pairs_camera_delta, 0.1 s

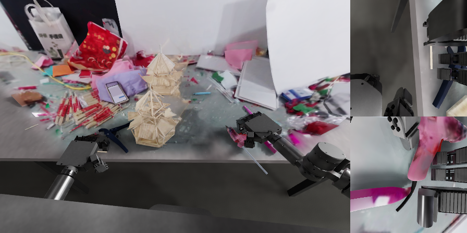R 336 97 782, -1 63 78, -16 77 -62, 36, tips -58 -68 135, -68 -113 134, -44 -130 133, -6 -90 64. L -305 175 696, 24 64 73, -36 -64 68, 69, tips -59 73 135, -71 149 128, -49 176 130, -11 105 32. Base. Head 5 50. Camera 679, -1 -64 -76

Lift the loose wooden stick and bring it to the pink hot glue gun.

R: position x=+1 y=+4 z=+2 rotation rx=-0.5 ry=+0.2 rz=+0.0 grip=-5 thumb thumb_x=-1 thumb_y=-1 thumb_z=-1 index index_x=+1 index_y=+2 index_z=-1 middle middle_x=+3 middle_y=+6 middle_z=-4 ring ring_x=+0 ring_y=+0 ring_z=+0 | L: position x=+0 y=+0 z=+0 rotation rx=-0.1 ry=-0.1 rz=-0.1 grip=+1 thumb thumb_x=+0 thumb_y=-1 thumb_z=+0 index index_x=+0 index_y=-1 index_z=+0 middle middle_x=+0 middle_y=-1 middle_z=+0
